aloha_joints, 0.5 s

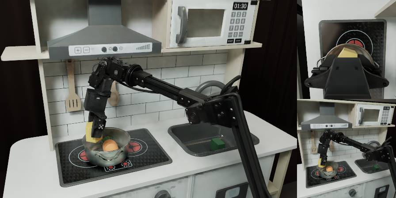R joints 26 26 -33 13 88 -60, 362 215 151, 3 26 -97, 100 -7 1, 37. Camera -196 334 456, 84 -39 -37, -41 -91 3
[0.458, 0.457, -0.569, 0.219, 1.542, -1.039, 0.75]

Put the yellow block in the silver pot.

[0.442, 0.479, -0.394, 0.235, 1.375, -1.102, 0.00]
